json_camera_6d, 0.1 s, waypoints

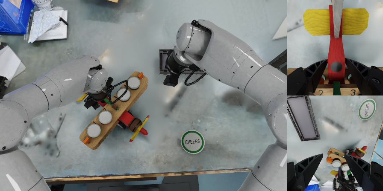R 80 -81 870, -24 29 92, -13 94 -33, 63. L -168 19 978, 0 35 94, 61 -75 28, 59. Camera 1026, 0 -34 -94
{"right": {"position": [0.080, -0.081, 0.870], "rotation": [0.962, 0.197, 0.190, -0.126, 0.936, -0.329], "gripper": 0.063}, "left": {"position": [-0.168, 0.019, 0.978], "rotation": [-0.795, -0.568, 0.211, 0.606, -0.745, 0.278], "gripper": 0.059}}

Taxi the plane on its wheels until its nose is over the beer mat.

{"right": {"position": [0.080, -0.082, 0.870], "rotation": [0.962, 0.196, 0.191, -0.127, 0.938, -0.323], "gripper": 0.065}, "left": {"position": [-0.168, 0.019, 0.980], "rotation": [-0.794, -0.571, 0.209, 0.608, -0.744, 0.278], "gripper": 0.056}}
